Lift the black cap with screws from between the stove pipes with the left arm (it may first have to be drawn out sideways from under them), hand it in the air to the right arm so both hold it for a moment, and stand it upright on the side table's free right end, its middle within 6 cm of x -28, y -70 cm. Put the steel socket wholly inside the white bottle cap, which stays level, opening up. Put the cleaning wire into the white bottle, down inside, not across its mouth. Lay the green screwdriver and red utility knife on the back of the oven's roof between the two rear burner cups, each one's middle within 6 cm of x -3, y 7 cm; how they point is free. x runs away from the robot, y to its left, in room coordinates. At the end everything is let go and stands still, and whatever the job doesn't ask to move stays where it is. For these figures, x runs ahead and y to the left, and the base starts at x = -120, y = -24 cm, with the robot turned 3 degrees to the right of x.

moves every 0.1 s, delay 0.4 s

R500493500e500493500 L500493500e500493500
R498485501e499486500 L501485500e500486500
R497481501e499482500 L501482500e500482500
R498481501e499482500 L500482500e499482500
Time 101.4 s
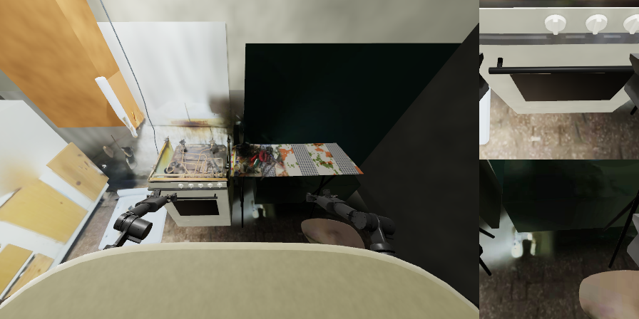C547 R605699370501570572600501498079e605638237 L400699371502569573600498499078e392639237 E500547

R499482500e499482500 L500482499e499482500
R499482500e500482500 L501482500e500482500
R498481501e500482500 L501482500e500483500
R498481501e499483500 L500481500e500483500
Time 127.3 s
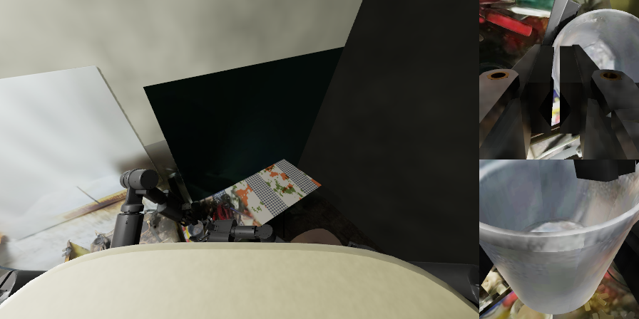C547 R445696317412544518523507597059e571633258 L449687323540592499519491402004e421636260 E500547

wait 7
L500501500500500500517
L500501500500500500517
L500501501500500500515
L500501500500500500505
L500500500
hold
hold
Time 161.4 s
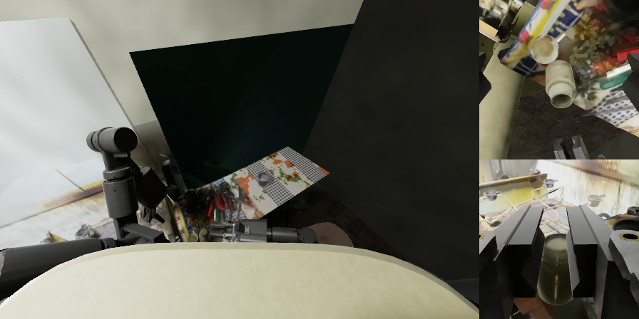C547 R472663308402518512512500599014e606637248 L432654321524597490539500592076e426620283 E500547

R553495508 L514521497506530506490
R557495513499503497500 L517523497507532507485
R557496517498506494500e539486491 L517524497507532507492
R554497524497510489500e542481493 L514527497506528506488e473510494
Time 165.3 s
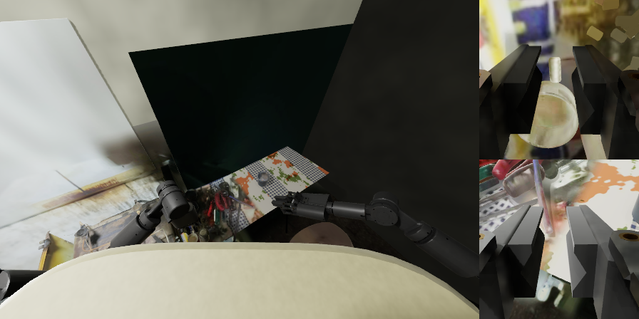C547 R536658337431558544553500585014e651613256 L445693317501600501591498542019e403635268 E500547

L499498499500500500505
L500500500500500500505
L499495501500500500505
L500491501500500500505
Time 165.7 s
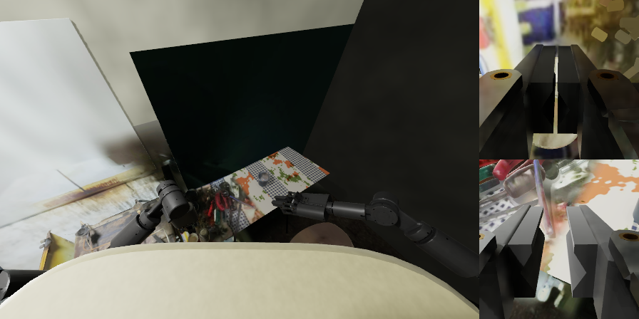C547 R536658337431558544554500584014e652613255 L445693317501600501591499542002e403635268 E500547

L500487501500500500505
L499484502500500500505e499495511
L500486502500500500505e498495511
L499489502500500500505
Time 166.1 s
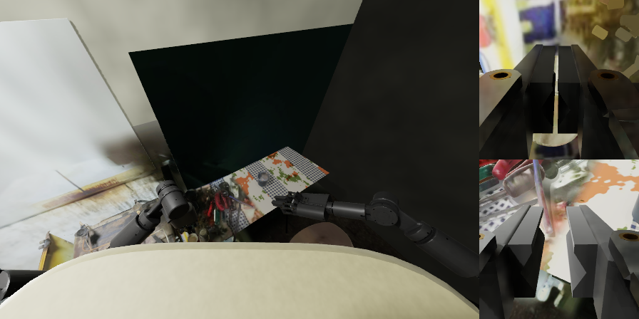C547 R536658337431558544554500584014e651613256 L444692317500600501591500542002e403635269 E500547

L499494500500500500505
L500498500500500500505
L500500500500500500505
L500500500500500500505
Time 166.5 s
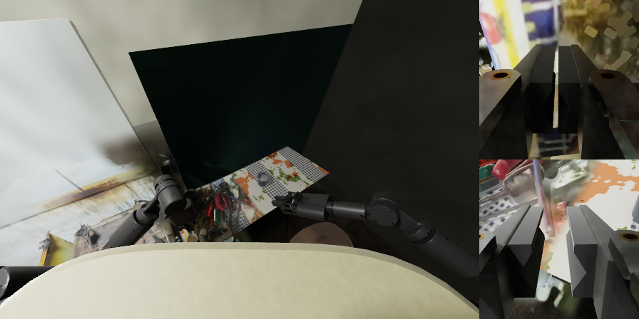C547 R536658337431558544554500584014e651613256 L444686318500600501591499542002e403633271 E500547

L501503500499501500510
L501507500499501500510
L501509499500500500513
L501511499500500500509
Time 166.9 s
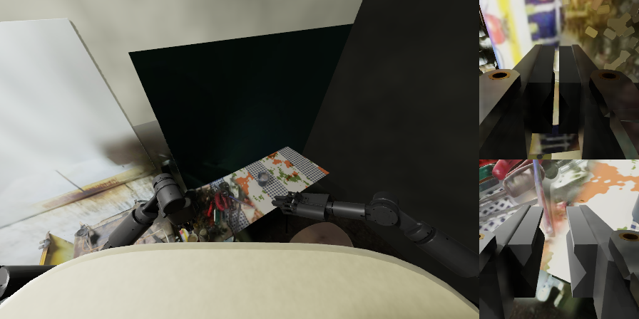C547 R536658337431558544554500584014e651613256 L444685318500600501591499542003e403633272 E500547

L500510499500500500506
L500508499
L500504499
hold
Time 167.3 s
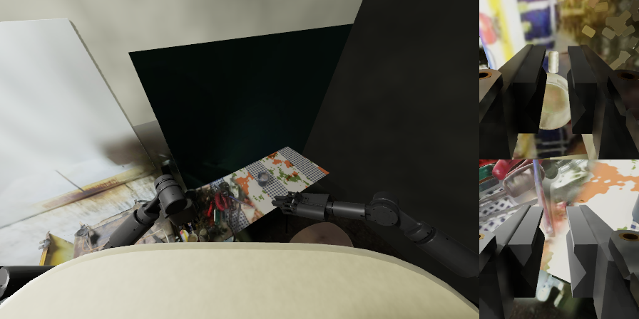C547 R536658337431558544554500584014e651613256 L445689318501600500591499542017e403633271 E500547

hold
hold
L499501500
L498503499
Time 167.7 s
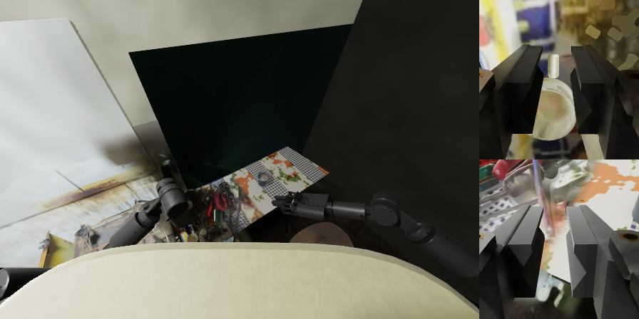C547 R536658337431558544554500584014e651613256 L445691317501600500591499542018e402634270 E500547

L499504500
L499505500
L500505500
L500505500
L500502500
hold
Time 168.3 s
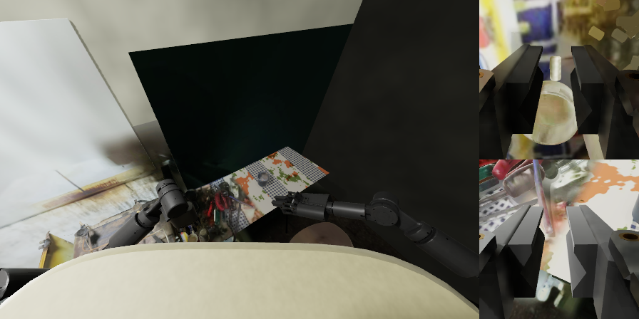C547 R536658337431558544554500584014e651613256 L445693317501600500591499542018e402634269 E500547

hold
hold
hold
hold
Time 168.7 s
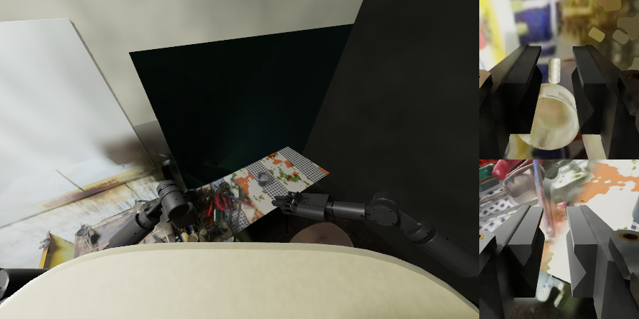C547 R536658337431558544553500585014e651613256 L445693317501600501591499542019e402634269 E500547

L499501500500500500490
L499501500500500500490
L498501499500500500494
L500500500 B500500500
L500500500
hold
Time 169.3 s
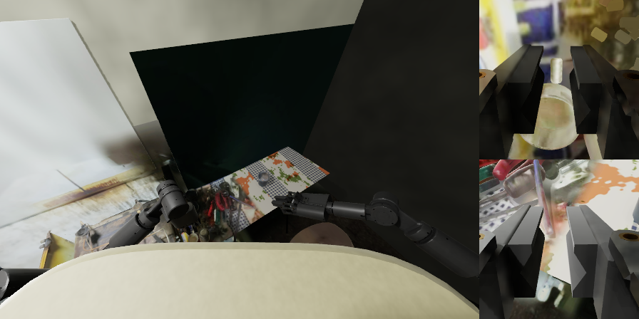C547 R536658337431558544553500585014e651613256 L445693317501600500591499542007e402634269 E500547

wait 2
L499499499500500500507
L498498499500500500507
L498499499500500500505
hold
L500501500
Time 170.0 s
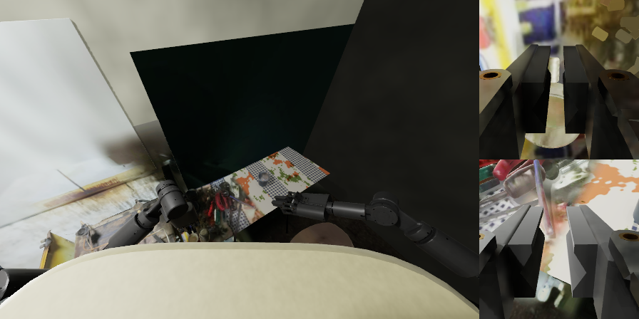C547 R536658337431558544554500584014e651613256 L445693317502600501591498542009e401634269 E500547

L500502501
L500502501
L500502500
hold
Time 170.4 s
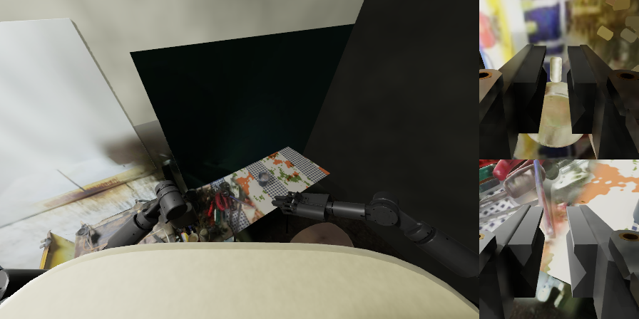C547 R536658337431558544554500584014e651613256 L445693317501600501591499542013e401635269 E500547

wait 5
L500501500500500500495
L500501500500500500494
L500501500500500500495
L498502499
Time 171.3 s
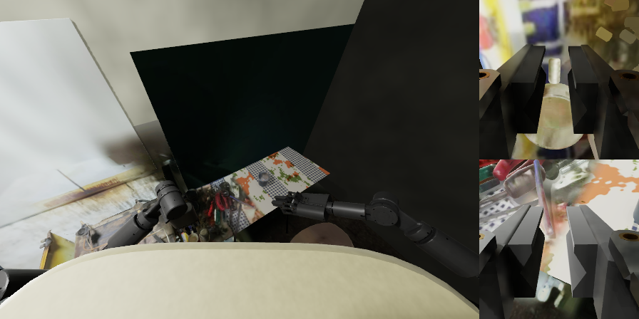C547 R536658337431558544554500584014e652613255 L445693317501600501591498542015e401635269 E500547

L500497500
hold
hold
hold
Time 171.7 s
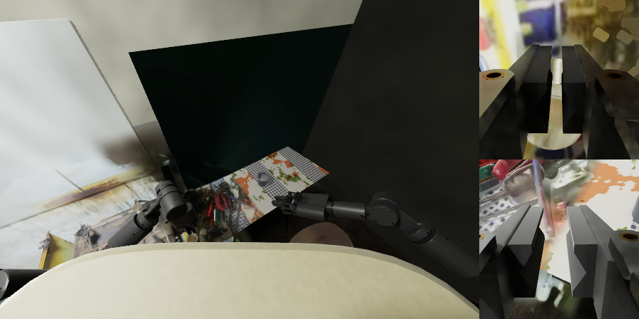C547 R536658337431558544554500584014e651613256 L445693317502600501591498542006e401635269 E500547

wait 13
L500497500
L500495500
L499490502
L499485503
L500486502
L500490501
L500495501
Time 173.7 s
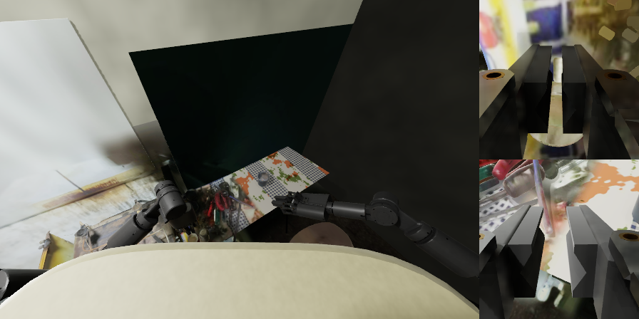C547 R536658337431558544554500584014e651613256 L444691317501600500591499542006e401634269 E500547

hold
hold
hold
L500503499
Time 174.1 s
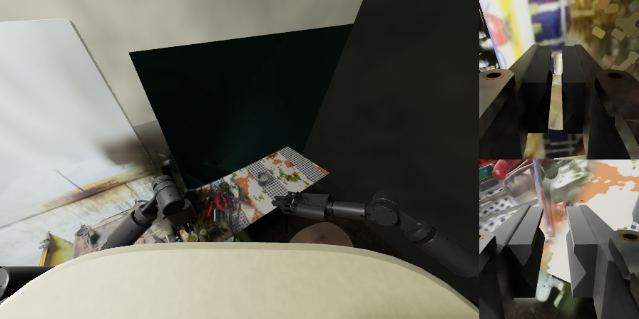C547 R536658337431558544554500584014e651613256 L444687317501600500591499541006e402633271 E500547

L500507499
L501510499500501500506
L501512498500501501506
L500510499500500500505
L500508499
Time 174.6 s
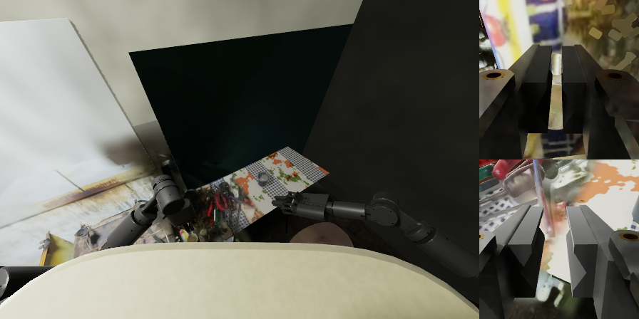C547 R536658337431558544554500584014e651613256 L444688317501600500591498541006e402634271 E500547

L500506499
L500505500
L500503500
hold
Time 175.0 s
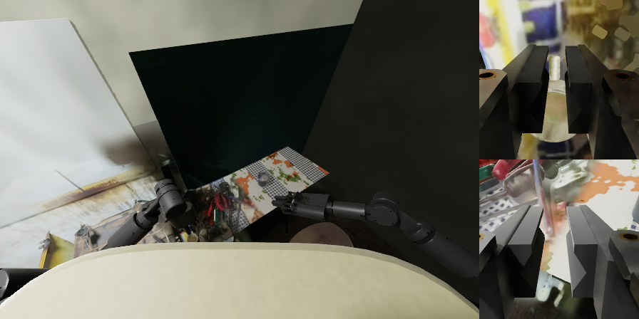C547 R536658337431558544554500584014e651613256 L444692317501600500591499541010e401634269 E500547

hold
hold
hold
hold
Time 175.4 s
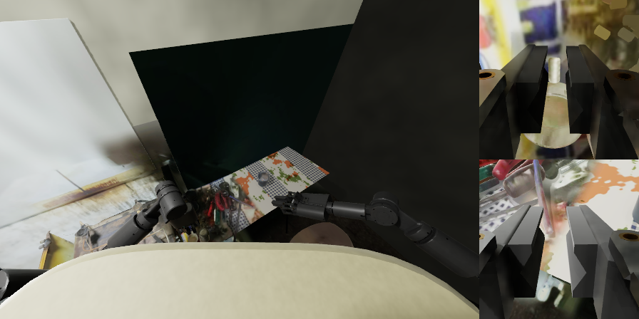C547 R536658337431558544553500585014e652613255 L445693317502600501591498542011e401635269 E500547

hold
B500500506
B500500506
B500500507
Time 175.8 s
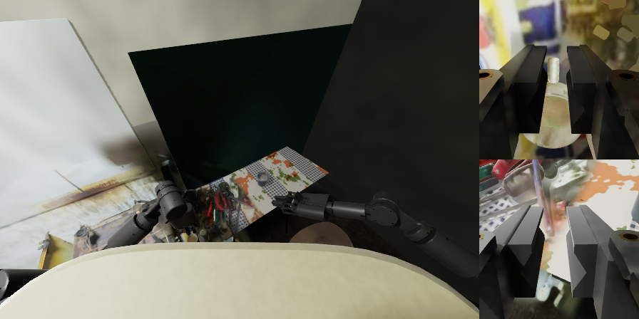C547 R536658337431558544554500584014e652613255 L444693317501600500591499542013e401635269 E500547

B500500508
B500500509
L501501501 B500500510
L502501501 B500500510
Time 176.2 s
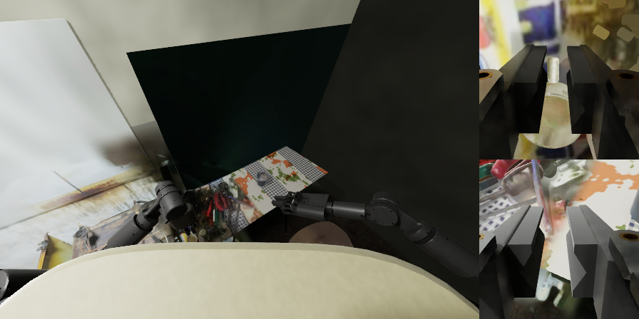C547 R536658337431558544554500584014e652613255 L444693316501600500591499542013e401635269 E500547

L502501501 B500500511
L501501501500500500494 B500500511
L501501502500500500494 B500500511
L502501502 B500499512
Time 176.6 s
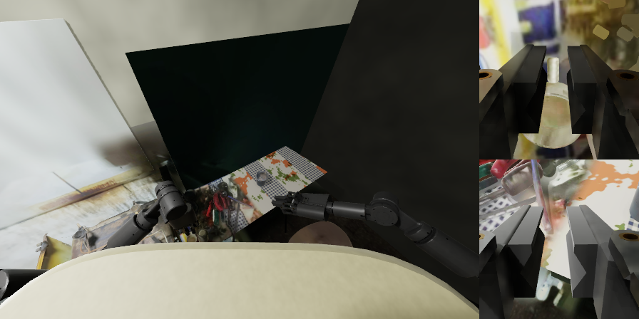C547 R536658337431558544554500584014e651613255 L444693316501600500591500542013e401635269 E500547

L500502499 B500499512
B500499509
B500499505
hold
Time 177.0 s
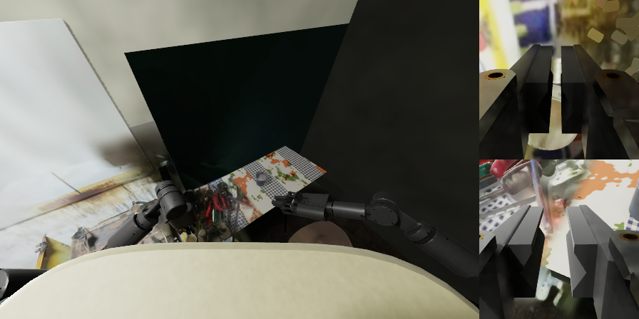C547 R536658337431558544554500584014e651613256 L444693317501600500591499542005e401635269 E500547

hold
hold
hold
L499497500
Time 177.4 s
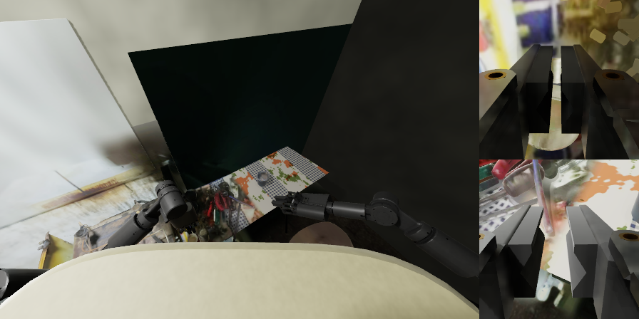C547 R536658337431558544553500585014e651613256 L445693317501600501591498542005e401634269 E500547

L499494500
L499489501
L500485502
L500486502
L500489502
L500494501
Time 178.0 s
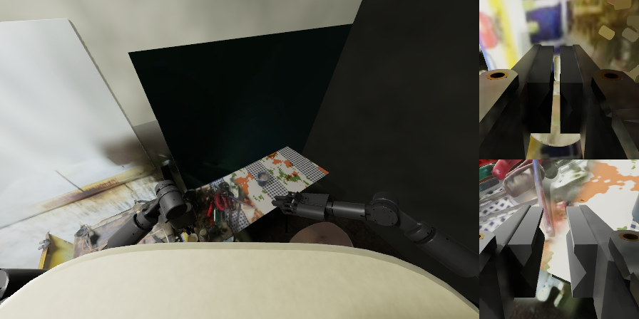C547 R536658337431558544554500584014e651613256 L443691317500600500591500541004e401634270 E500547

L500498501
hold
hold
hold
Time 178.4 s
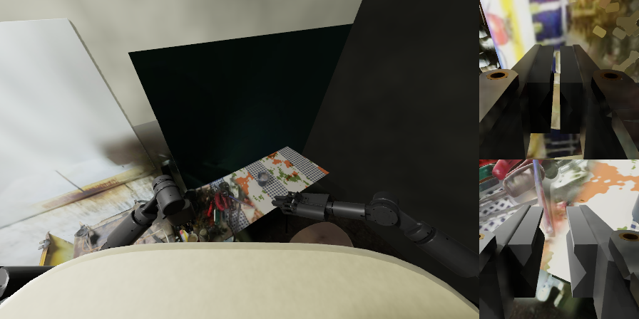C547 R536658337431558544554500584014e651613256 L443687317500600500591500541004e402633271 E500547

L501503499501500500507
L502507498501500500506
L501510498500501500510
L500510498500500500507
L500508498500500500505
L501507499
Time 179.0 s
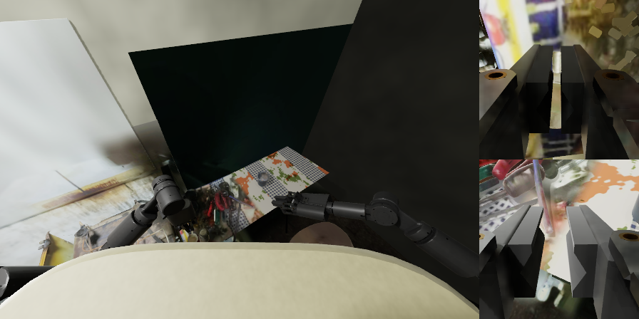C547 R536658337431558544554500584014e651613256 L444688317501600501591499541008e402634271 E500547

L501506500
L500504500
L499503500
L500502500
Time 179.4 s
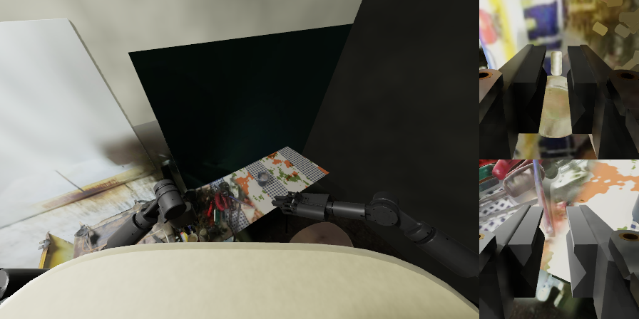C547 R536658337431558544554500584014e651613256 L445692317501600501591499541013e401634269 E500547

hold
hold
L500500500500500500496
hold
